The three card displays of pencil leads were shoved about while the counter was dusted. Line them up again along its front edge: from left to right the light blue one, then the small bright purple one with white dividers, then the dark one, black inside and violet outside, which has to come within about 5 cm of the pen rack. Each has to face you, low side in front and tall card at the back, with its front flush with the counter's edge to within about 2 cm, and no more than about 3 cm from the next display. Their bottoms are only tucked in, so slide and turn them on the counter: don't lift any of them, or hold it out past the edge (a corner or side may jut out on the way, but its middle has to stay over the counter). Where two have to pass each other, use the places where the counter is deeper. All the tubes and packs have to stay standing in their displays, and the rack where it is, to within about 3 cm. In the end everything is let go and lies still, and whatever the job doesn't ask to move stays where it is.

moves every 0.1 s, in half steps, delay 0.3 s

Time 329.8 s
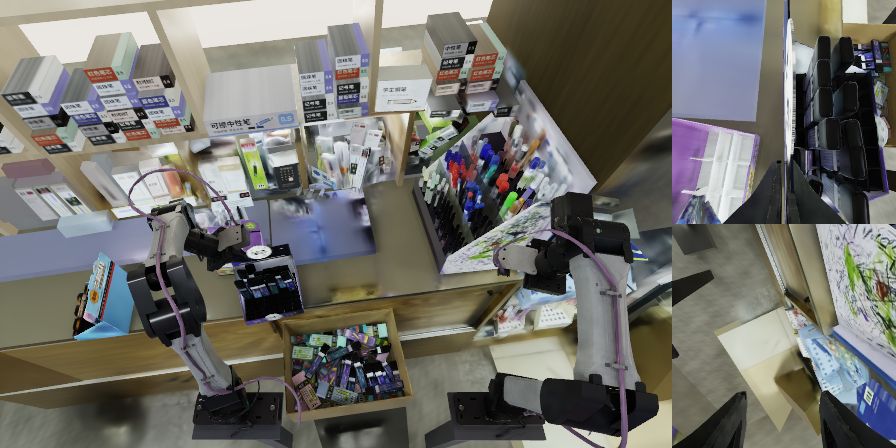C556 R599686338503598521525479594040 L432717369562578510520496402002

hold
L500500503503500500519
L500500503503500500519
L501500504503500500512
L502498506
L502498506
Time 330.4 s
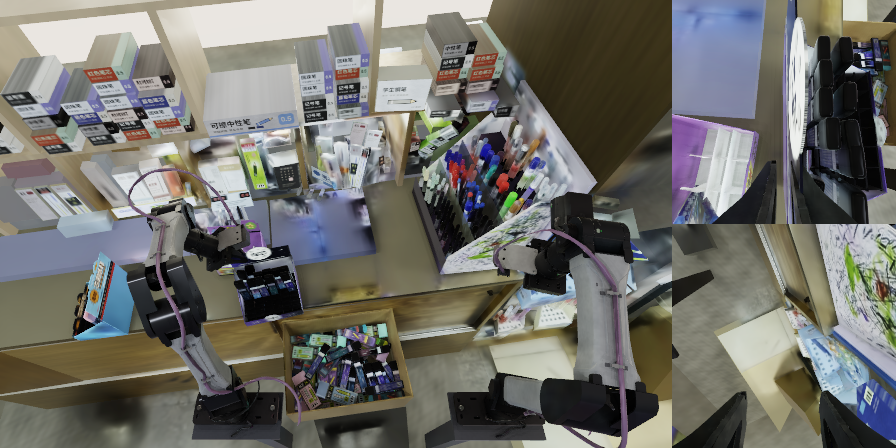C556 R599686338503598521525479594040 L432717369562578509521495402013

L502498506
L497498502506502495500
L491496502508502494500
L486496498508502491500
L485496496508502487500
L488498494506502485500
L490498493505502484500
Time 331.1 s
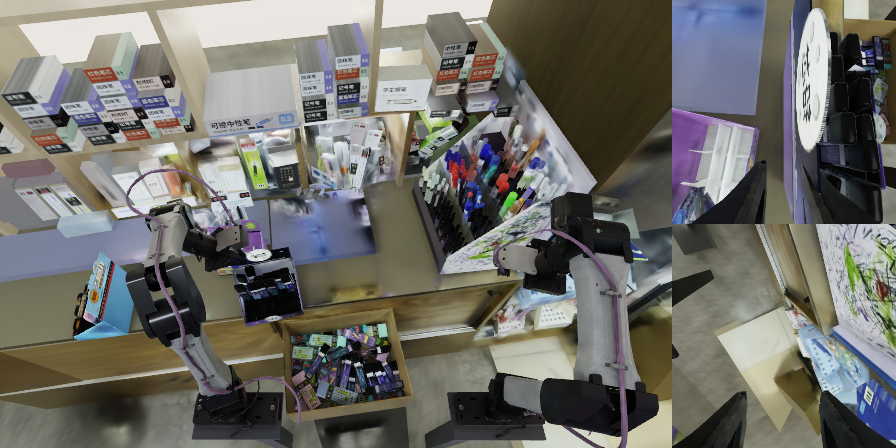C556 R599686338503598521525479594040 L430717369561578510521496402019

L495498494505504486500
L499498496505504484500
L502498496505502484500
L505498496504502485500
L506496498503502488500
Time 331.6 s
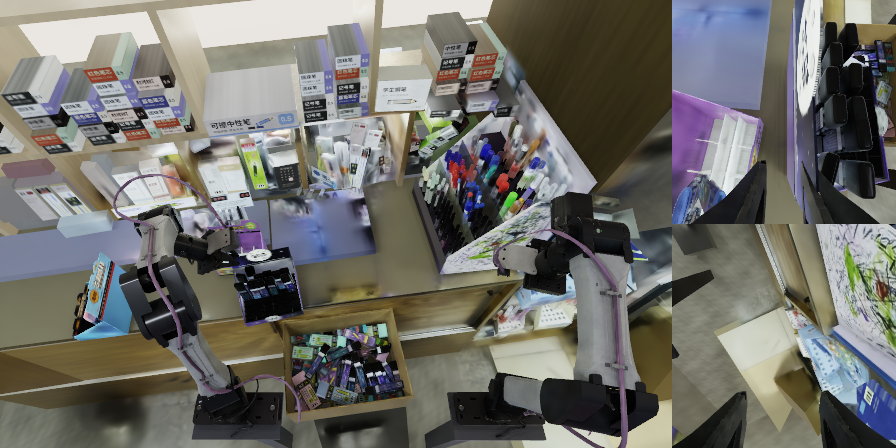C556 R599686338503598521525479594040 L426717368565575513522498402019

L509498496503502490495
L510498497501502492495
L509498498500500490495
L508498497500500493495
L508500497498500494495
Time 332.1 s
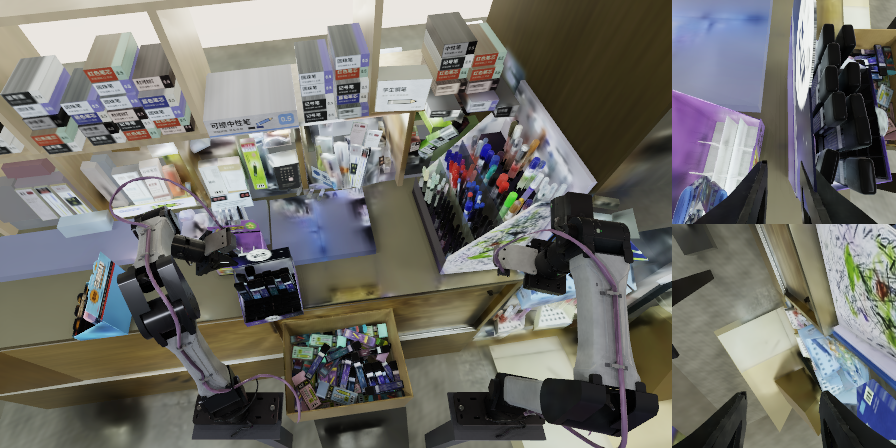C556 R599686338503598521525479594040 L426717368567572515521500402017

L506500495499500496495
L505502496498500497495
L503502498499500498495
hold
hold
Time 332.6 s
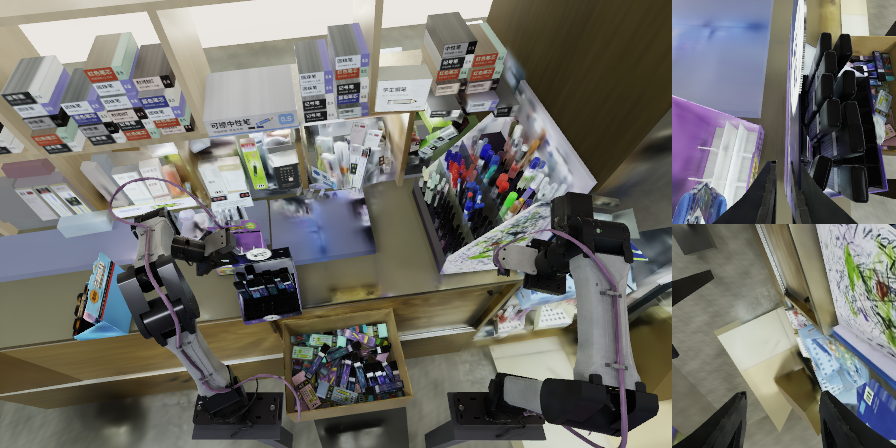C556 R599686338503598521525479594040 L427717368570570515521500402006

hold
hold
hold
hold
hold
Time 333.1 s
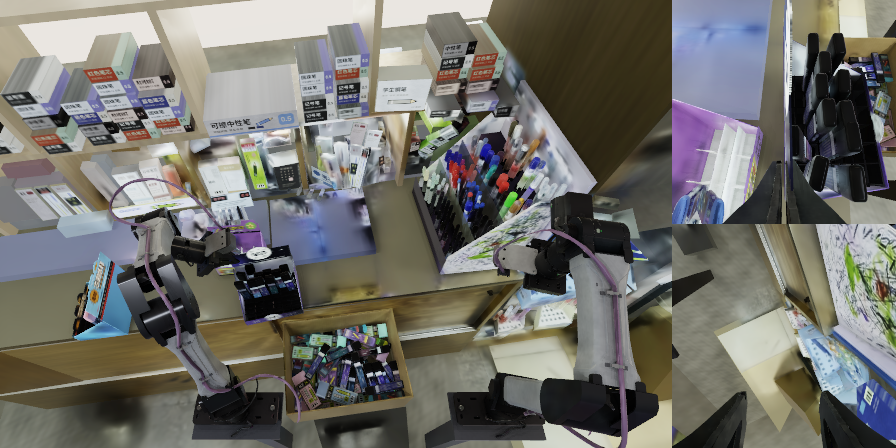C556 R599686338503598521525479594040 L427717368570570515521500402002

hold
L497500500499502498500
L496498501496502495500
L498498504
L502500506498500497500
L517500510
L530502513
L549500518502498499500
L570500523
L587500522
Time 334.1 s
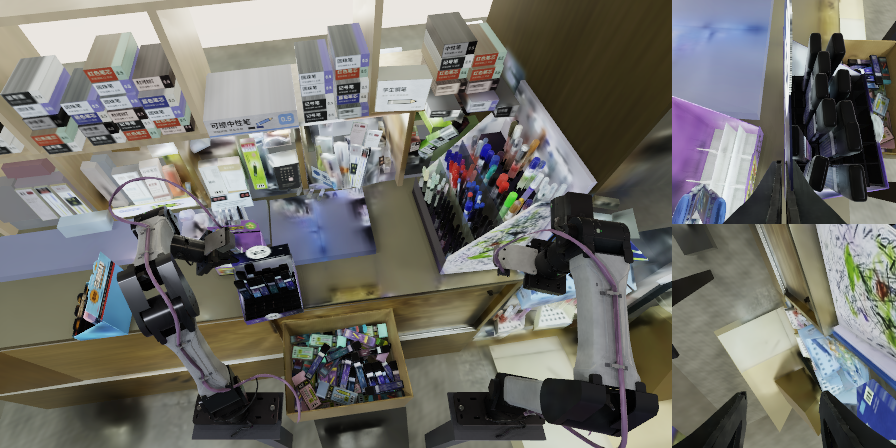C556 R599686338503598521525479594040 L427717369571569514522498402002

L591500524
L588500521
L586500521
L584500519
L584498519501500504500
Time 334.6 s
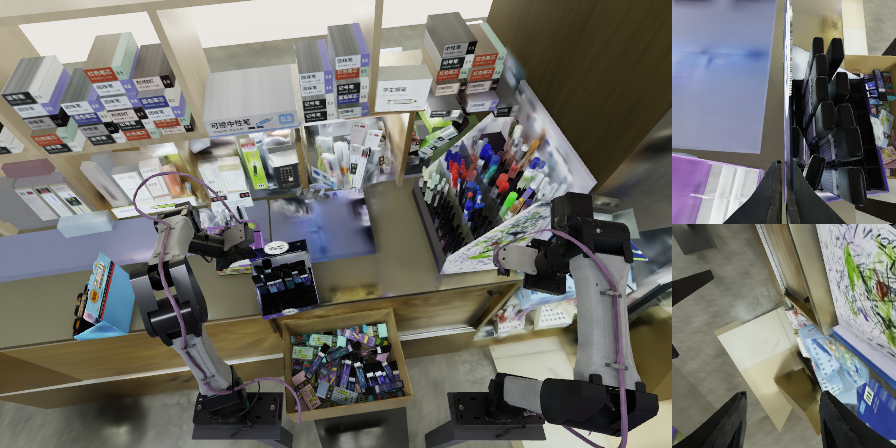C556 R599686338503598521525479594040 L440717372572567514521498402002

L583500518
L582500519
L582500516
L582500516499498506500
L583500518499498506500
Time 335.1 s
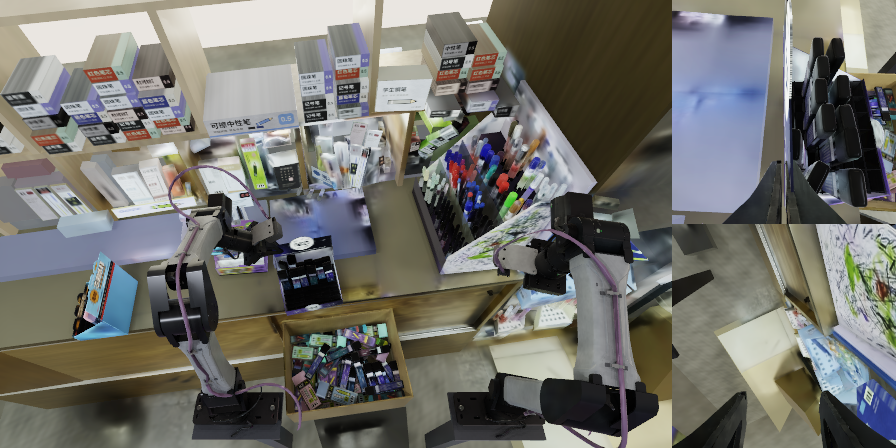C556 R599686338503598521525479594040 L457717375573567513520498402002

L583500518500498507500
L581498522502496506500
L579498526504496505500
L580498530504496505500
L582500533504496505500
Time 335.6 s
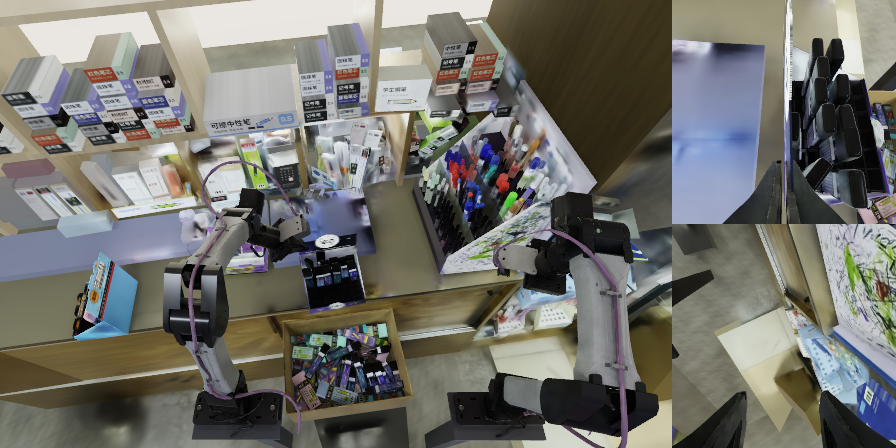C556 R599686338503598521525479594040 L475716377573568511518497402002

L584500532504498505500
L586500531505498504500
L586500531505498504500
L586500531506498505500
L588500531506498505500
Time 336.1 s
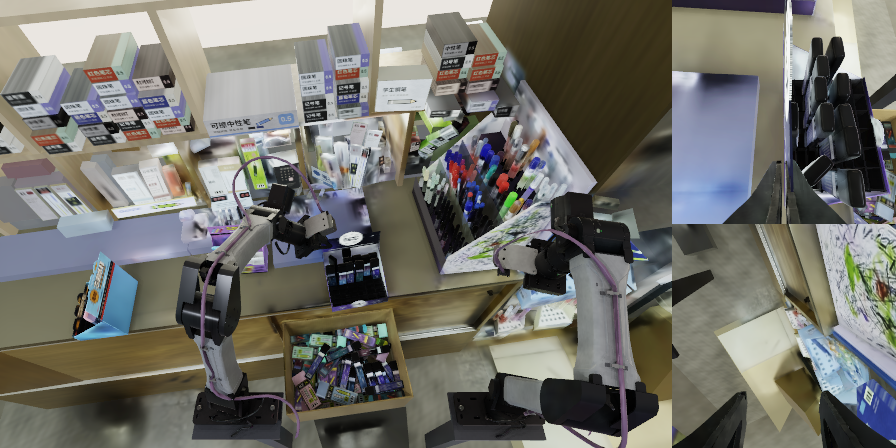C556 R599686338503598521525479594040 L490716379573568509517495402002

L588500531506498505500
L588502531505498504500
L500500500500500500500
L500500500
L477500490
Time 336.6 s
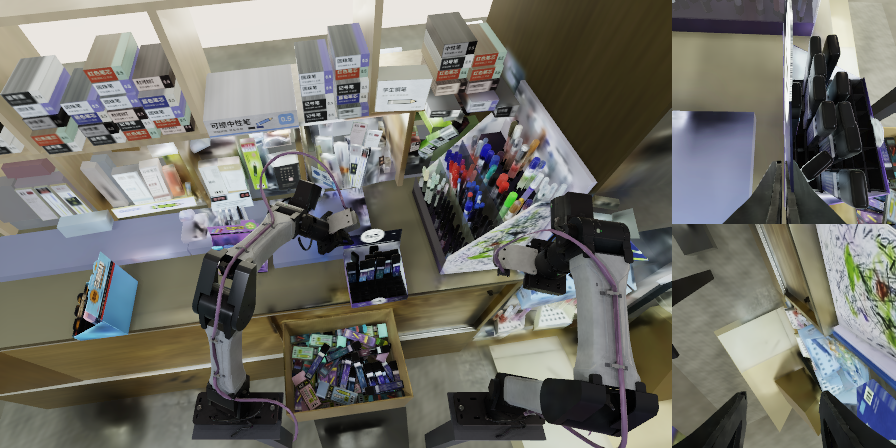C556 R599686338503598521525479594040 L503717381573568507515495401002

L482502493
L484502495
L485502494
L485502494
L485502494
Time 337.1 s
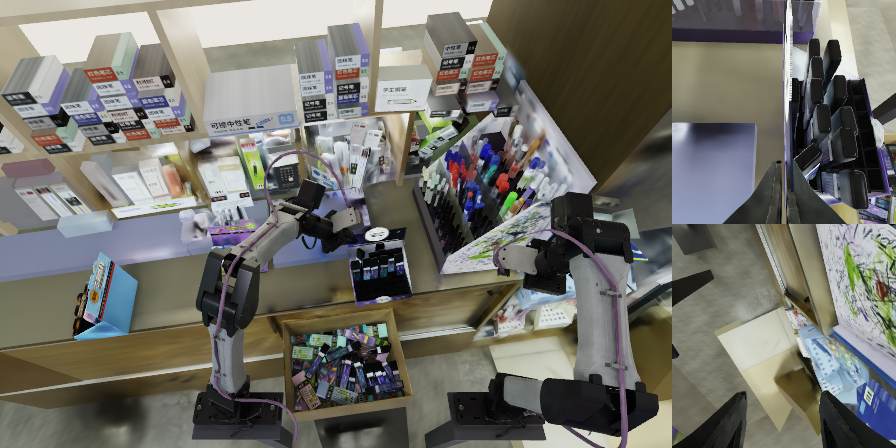C556 R599686338503598521525479594040 L506716382575566507513496401002

L485502494
L486502495496498505500
L488502497496498505500
L490500500
L493502500
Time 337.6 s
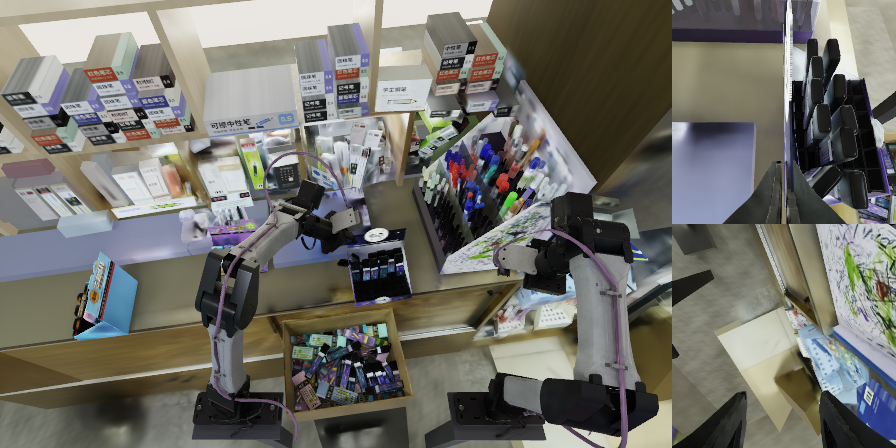C556 R599686338503598521525479594040 L506716381575566507513496401002

L493500500
L494500502
L496500501
L497500502
hold
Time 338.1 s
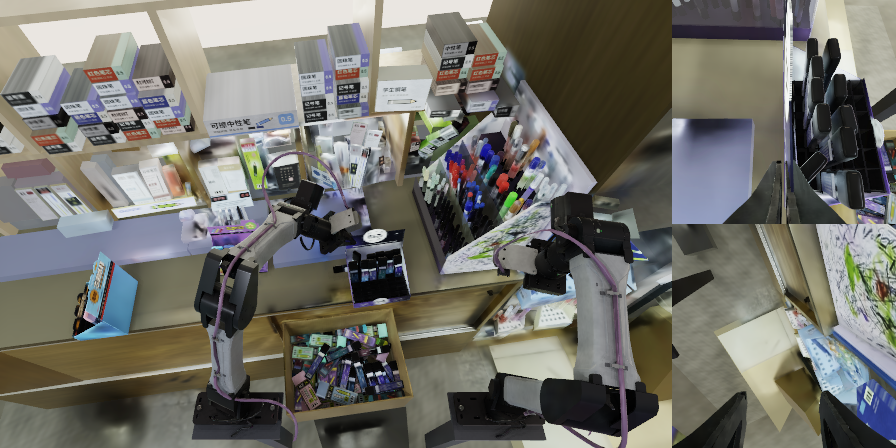C556 R599686338503598521525479594040 L505716381574567506513495401002

hold
L501500504
L501500504
L501500504
L498500507502498499500
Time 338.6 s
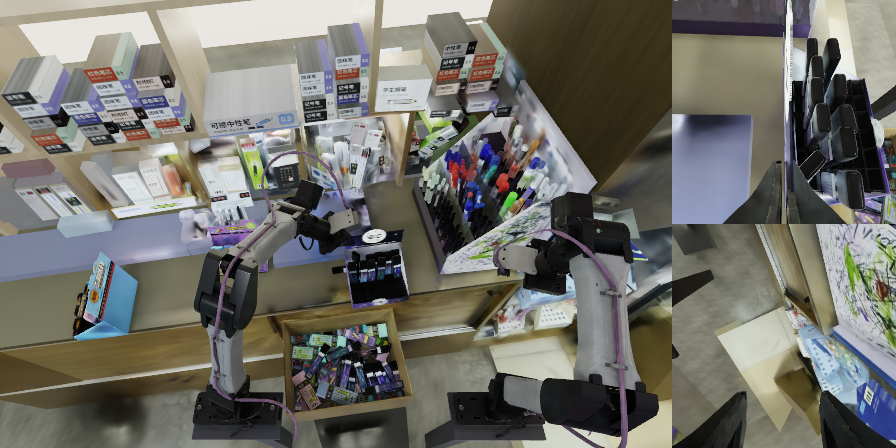C556 R599686338503598521525479594040 L504717380573568506513494401002

L490500510500496500500
L487502512
L484502515501496502500
L485500514
L492500513507500500500
L497500512509504498500
L500500513512510499500
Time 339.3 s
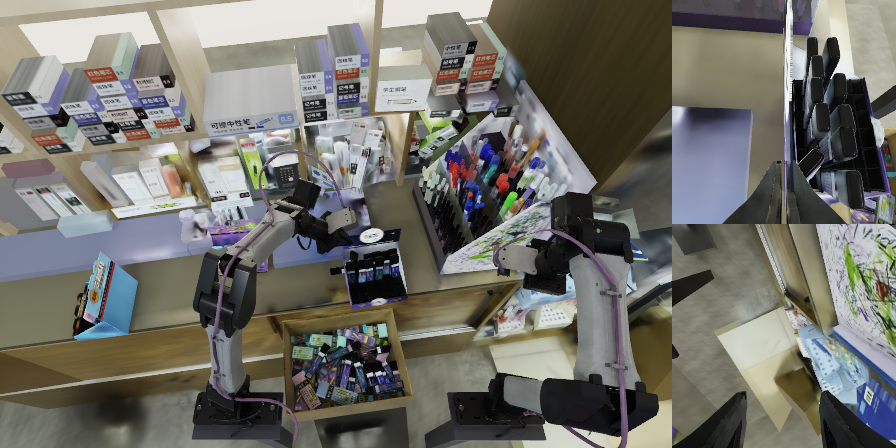C556 R599686338503598521525479594040 L503717381573568505516491402002

L500500513513516500500
L500500517514522499500
L504502519513528498500
L507504520512530496500
L508504517512532496500
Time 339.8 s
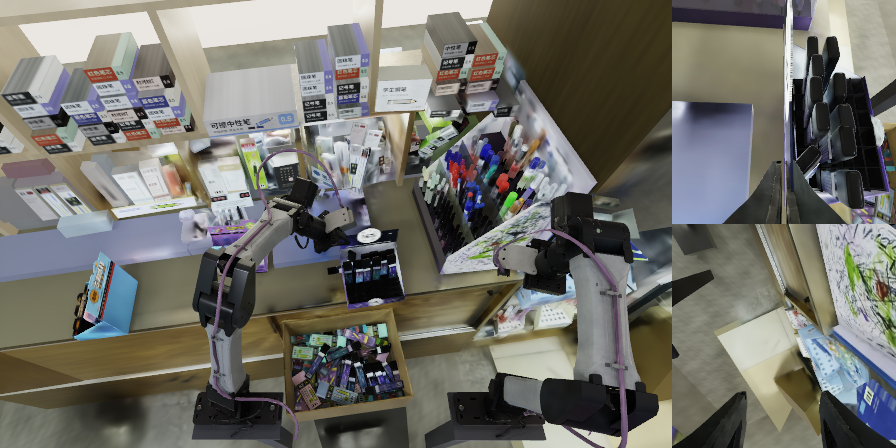C556 R599686338503598521525479594040 L501716381572569504513492401002

L508504511511528494500
L508504507511526494500
L508506501510522493500
L510506500508518494500
L512506499505514494500
